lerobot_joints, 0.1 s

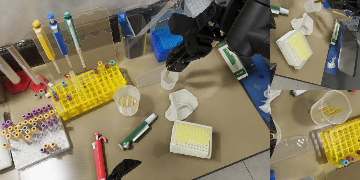R joints -56 -57 61 -91 -18 33 63, 507 -255 124, 10 44 -89, 98 -20 1, 11. L joints -41 61 -77 -157 65 39 31, 211 -58 200, 33 -76 -56, -92 -40 0, 60. Camera 150 2 832, 40 -15 -90, -35 -94 0
{"right_j1.pos": -56.1, "right_j2.pos": -57.0, "right_j3.pos": 61.1, "right_j4.pos": -91.1, "right_j5.pos": -17.6, "right_j6.pos": 32.7, "right_j7.pos": 62.9, "right_grip.pos": 12, "left_j1.pos": -40.7, "left_j2.pos": 60.6, "left_j3.pos": -77.0, "left_j4.pos": -156.8, "left_j5.pos": 64.7, "left_j6.pos": 39.2, "left_j7.pos": 31.2, "left_grip.pos": 63}

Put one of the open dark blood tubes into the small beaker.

{"right_j1.pos": -54.0, "right_j2.pos": -55.2, "right_j3.pos": 62.1, "right_j4.pos": -87.7, "right_j5.pos": -16.8, "right_j6.pos": 30.0, "right_j7.pos": 61.0, "right_grip.pos": 5, "left_j1.pos": -40.7, "left_j2.pos": 60.6, "left_j3.pos": -77.0, "left_j4.pos": -156.8, "left_j5.pos": 64.7, "left_j6.pos": 39.2, "left_j7.pos": 31.2, "left_grip.pos": 63}
